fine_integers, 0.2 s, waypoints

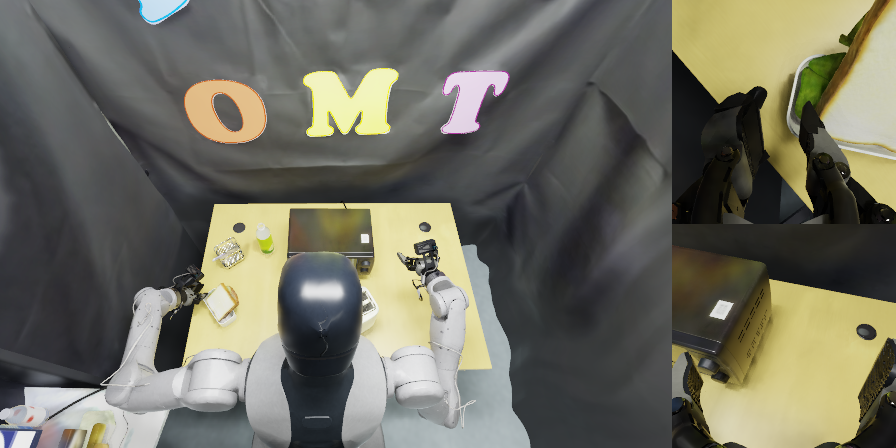R 453 -341 332, 93 26 -27, 28 -96 1, 121. L 397 477 70, 47 -38 -80, -64 -77 -1, 22. Camera -131 -19 1418, 53 -4 -84, -3 -100 3
45255,-34106,33221,-23559,-3464,-17971,12060,39725,47662,6974,26292,-9465,8907,2238

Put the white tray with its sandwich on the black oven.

45255,-34106,33221,-23559,-3464,-17971,12060,41201,45836,3928,26175,-9457,8947,0
